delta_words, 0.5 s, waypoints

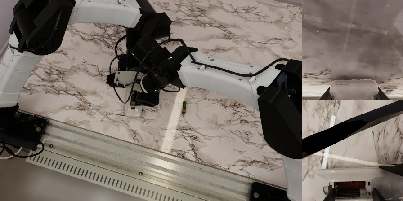R -30 664 302, -46 89 4, 8 0 100, 50. L -32 687 356, -2 89 -46, 100 0 -5, 51. Camera 701, 2 92 40, 100 -2 0

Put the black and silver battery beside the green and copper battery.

R right 4 down 8 near 5 tipnear 1 close 16 L left 2 down 5 away 1 tipaway 1 cw 1 tipleft 1 close 21
